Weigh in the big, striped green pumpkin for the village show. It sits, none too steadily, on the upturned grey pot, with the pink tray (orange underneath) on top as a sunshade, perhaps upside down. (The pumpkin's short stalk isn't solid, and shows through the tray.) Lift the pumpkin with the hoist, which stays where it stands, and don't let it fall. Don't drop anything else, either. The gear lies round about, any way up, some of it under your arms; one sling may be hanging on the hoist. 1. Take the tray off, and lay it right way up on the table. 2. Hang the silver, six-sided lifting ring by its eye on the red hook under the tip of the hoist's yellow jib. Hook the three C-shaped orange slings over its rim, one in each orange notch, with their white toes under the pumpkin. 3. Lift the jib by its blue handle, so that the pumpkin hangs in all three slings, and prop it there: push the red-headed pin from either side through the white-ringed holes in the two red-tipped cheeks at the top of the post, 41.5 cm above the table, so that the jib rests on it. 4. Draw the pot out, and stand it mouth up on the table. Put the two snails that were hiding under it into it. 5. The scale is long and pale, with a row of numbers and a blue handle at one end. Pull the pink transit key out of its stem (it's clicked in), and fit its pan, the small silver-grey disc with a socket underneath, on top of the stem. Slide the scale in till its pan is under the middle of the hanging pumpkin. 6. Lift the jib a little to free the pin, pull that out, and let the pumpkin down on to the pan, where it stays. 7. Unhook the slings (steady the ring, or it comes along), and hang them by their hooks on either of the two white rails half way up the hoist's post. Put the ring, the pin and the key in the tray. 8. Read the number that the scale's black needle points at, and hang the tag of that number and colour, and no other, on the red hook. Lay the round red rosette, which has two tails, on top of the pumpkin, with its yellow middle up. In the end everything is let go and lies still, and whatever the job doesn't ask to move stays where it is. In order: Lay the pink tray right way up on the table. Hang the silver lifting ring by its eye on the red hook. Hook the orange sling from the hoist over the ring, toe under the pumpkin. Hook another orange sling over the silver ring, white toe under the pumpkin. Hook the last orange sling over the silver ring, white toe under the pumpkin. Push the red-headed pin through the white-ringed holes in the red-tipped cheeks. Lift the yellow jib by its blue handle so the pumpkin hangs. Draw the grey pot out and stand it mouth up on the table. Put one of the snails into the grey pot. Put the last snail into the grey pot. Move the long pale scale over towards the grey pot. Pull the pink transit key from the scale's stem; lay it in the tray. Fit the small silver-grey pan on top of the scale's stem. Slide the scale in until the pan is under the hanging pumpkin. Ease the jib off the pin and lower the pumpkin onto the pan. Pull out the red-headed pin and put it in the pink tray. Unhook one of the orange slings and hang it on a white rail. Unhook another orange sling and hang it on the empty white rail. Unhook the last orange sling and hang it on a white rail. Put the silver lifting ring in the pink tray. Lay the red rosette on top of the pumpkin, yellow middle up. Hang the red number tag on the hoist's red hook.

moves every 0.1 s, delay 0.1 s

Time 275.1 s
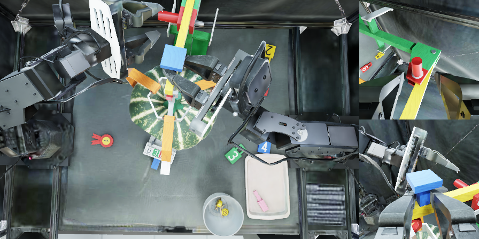C584 R494595284416506554554513583017 L490605309563544564489587452045

R501492505498501502490
R501492506
R501493506
R501492506
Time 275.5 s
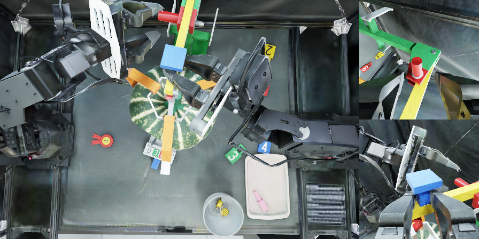C584 R494595284416508554554515583017 L490605309563544564489587452045

R501492506
R501491506499501502490
R501490506498501502490
R501490507498501502490
R502489507499501503490
R501490507500502503490
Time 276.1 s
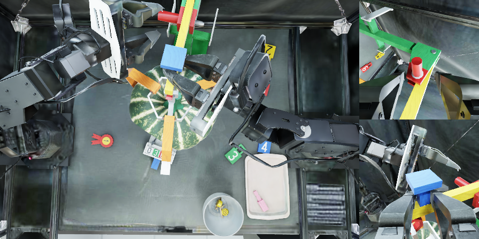C584 R494595284416509553554516583017 L490605309563544564489587452045

R501490506
R501490507
R501491506
R501489506
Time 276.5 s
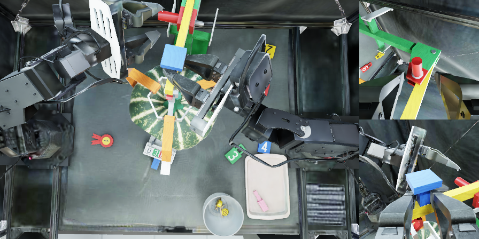C584 R494595284416509553554517583017 L490605309563544564489587452045

R501489506
R501489506
R501489506
R501489506
R502490506
R502492505
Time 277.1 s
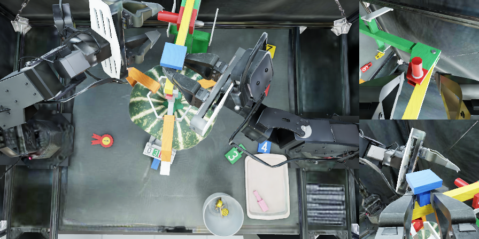C584 R493594285416508554554517582017 L490605309563544564489587452045

R501496504
R501496503
R501496503
R501496504
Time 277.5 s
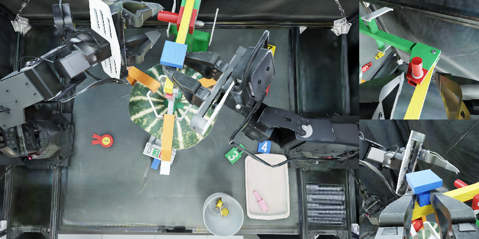C584 R494593285416508554554518582017 L490605309563544564489587452045

R501496504
R501497503
R501498503
R501498503
R501499503
R501499503
R501499503
R501499503
R501499503
R501498502
R501500502
R501499502
R501499502
R501499502
R501499502
R501499502
R501499502
R501499502
R501499502
R501499502
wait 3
L502503505499499500500
L504507510499498500500
R501499502 L509511514
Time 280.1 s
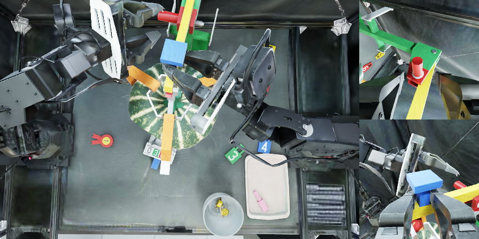C584 R494592285416507554554518582017 L490605309563544564488587452045

R501499502 L512510517500498499500
R501500502499500499504 L511507515
L508504512
R501500501500500500490 L504501508501499499463
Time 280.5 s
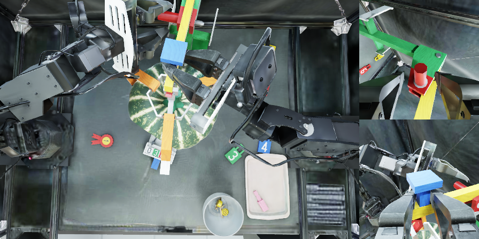C584 R494592285416507554554518582017 L494609312563545564489586451045

R500501500 L501500506500499499463
L500499505500499500476
R501502501 L499501504500499500491
R501502501 L499501503500499500492
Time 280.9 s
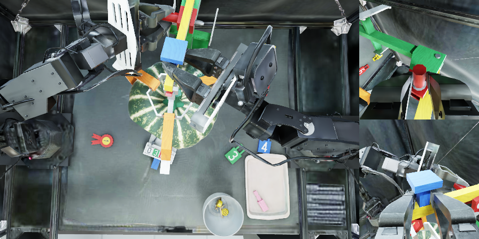C584 R494592286416507554554519582017 L495609314563544564490587451018

R500503500 L499501503500499500492
R501502500 L494502502
R501502499 L491503501500500501490
R500503499 L490503502
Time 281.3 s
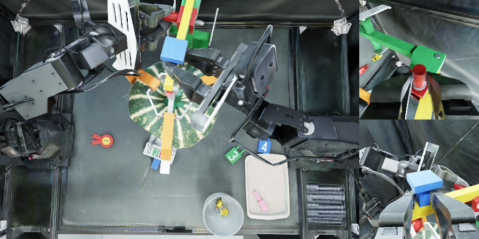C584 R494592286416507554554519582017 L495609314563543564490587451018

R500503499 L489503502
R501502499 L489504502
R501502499 L490504503
R500503499 L490503502
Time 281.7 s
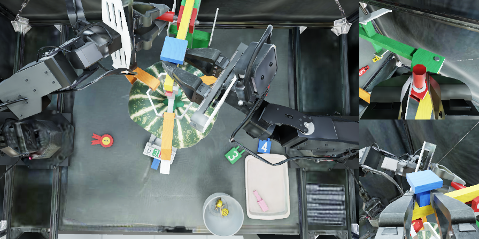C584 R494592286416507554554519582017 L493609314563543564490587451018

R500503499 L489503502
R501502499 L490504502
R501502499 L495504502
R501502499 L498503501
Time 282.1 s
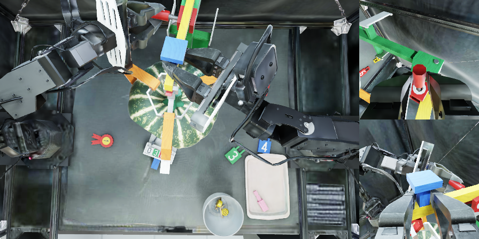C584 R494592286416507554554519582017 L491609315563543565490587451018

R501502499 L498502501
R501502499 L498503501
R501502499 L498503501
R500503499 L498502501
R500502499 L498503501
R500502499 L498503501
R500502499 L498502501
R500502499 L498503501
L499502500
L499502501
R500502500 L499502500
L499502500
R500502500 L499502500
L499502500
R500502500 L495502501
L491503501
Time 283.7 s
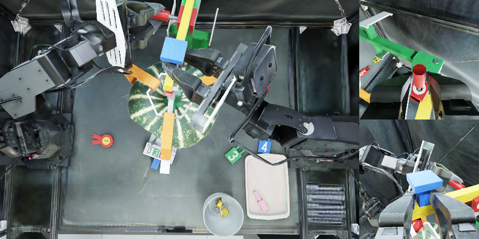C584 R493592286416506554554518582017 L491609315563543564490587452017

L489503502
L492503502
L492503502
L491502502
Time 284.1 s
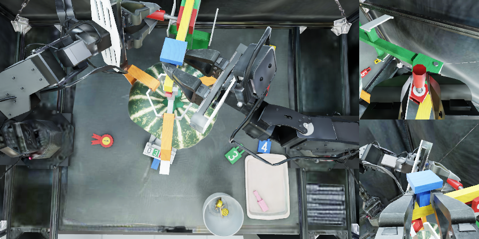C584 R493592285416506554554518582017 L488609315563544564490587451017

L492502502
L496502501
L499501500500501500490
hold
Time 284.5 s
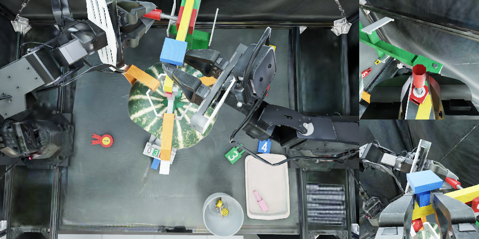C584 R493592285416507554554518582017 L487609315563544564489587451017

R501501500499500500504
R501501500499500500490
R501499500499500500493
R500500500499500500493
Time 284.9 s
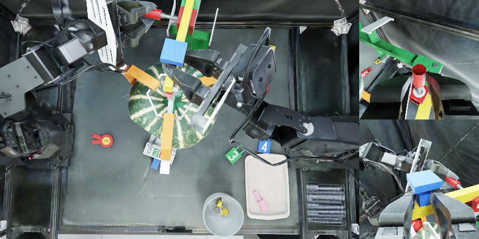C584 R493592285416507554554518582017 L487609316563544564489587451017

R500499501499500500493
hold
R501498501
R501497501
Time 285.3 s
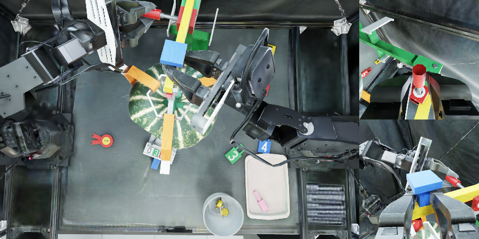C584 R493593285416508553554517583017 L486609316563544564489587451017

R501497502
R501497501
R501497501 L492502501
R501497501 L483503503
R501497501 L476502505
R501497501 L474502506
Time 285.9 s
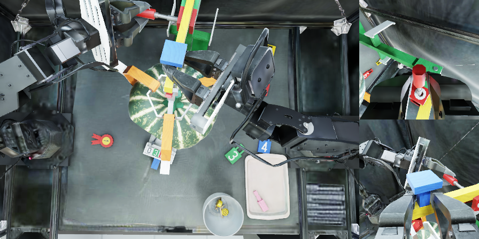C584 R493593285416508553554517583017 L483610316563544564488587452018

R501497501 L470498509
R501497501 L468496510
R501497501 L477497507
R500501500502500501490 L491495504
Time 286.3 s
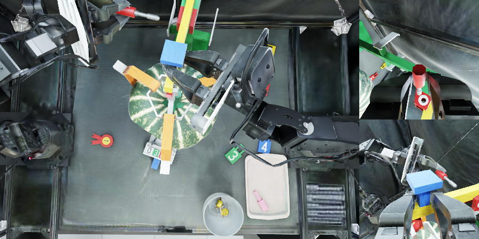C584 R493593285416508553554517583017 L472611318563545563487587452018

R499506499505500500490 L500494501
R499509498508500499504 L502494501
R498510497508500499500 L502494501
R498509496507499499490 L502494501
